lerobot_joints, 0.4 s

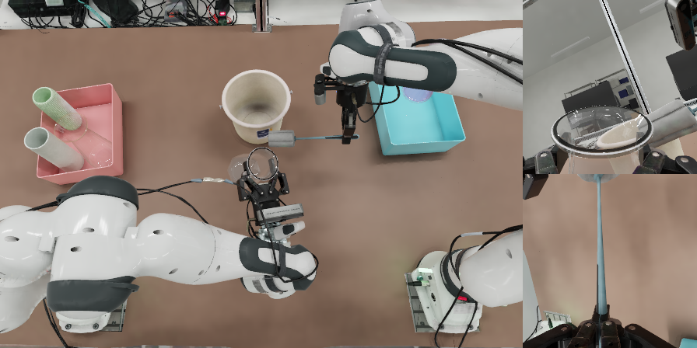R joints 20 10 13 -114 12 97 -54, 354 -234 227, -50 -5 -86, 86 -14 -49, 1. L joints -85 42 -7 -110 89 70 -130, 287 13 225, 96 17 21, 24 -90 -35, 70. Camera -62 -14 1057, 35 2 -94, 0 -100 -2
{"right_j1.pos": 19.6, "right_j2.pos": 9.6, "right_j3.pos": 12.7, "right_j4.pos": -114.3, "right_j5.pos": 11.7, "right_j6.pos": 97.4, "right_j7.pos": -53.6, "right_grip.pos": 2, "left_j1.pos": -84.9, "left_j2.pos": 41.9, "left_j3.pos": -6.8, "left_j4.pos": -110.3, "left_j5.pos": 88.9, "left_j6.pos": 70.3, "left_j7.pos": -130.4, "left_grip.pos": 81}

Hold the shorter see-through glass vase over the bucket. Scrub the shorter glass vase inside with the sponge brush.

{"right_j1.pos": 20.1, "right_j2.pos": 11.5, "right_j3.pos": 12.9, "right_j4.pos": -118.9, "right_j5.pos": 4.9, "right_j6.pos": 111.9, "right_j7.pos": -66.2, "right_grip.pos": 0, "left_j1.pos": -84.9, "left_j2.pos": 41.9, "left_j3.pos": -6.8, "left_j4.pos": -110.3, "left_j5.pos": 88.9, "left_j6.pos": 70.3, "left_j7.pos": -130.4, "left_grip.pos": 34}
